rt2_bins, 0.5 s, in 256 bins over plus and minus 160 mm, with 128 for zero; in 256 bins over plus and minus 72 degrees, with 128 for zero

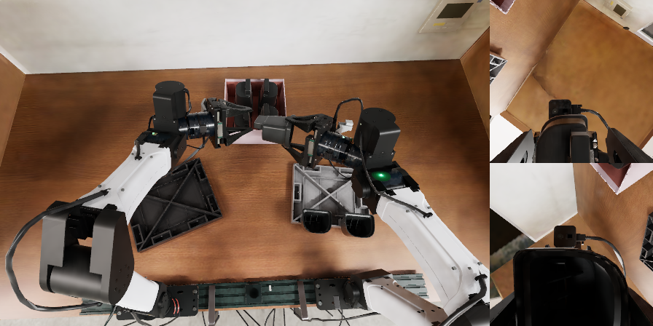R 353 -85 253, 53 79 -31, -57 6 -82, 62. L 401 8 235, 23 -94 -24, 58 -7 81, 49. Camera 66 22 794, 37 -1 -93, -4 -100 -1

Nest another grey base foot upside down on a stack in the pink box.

0 128 128 128 128 128 128 107 128 128 128 128 128 128 121
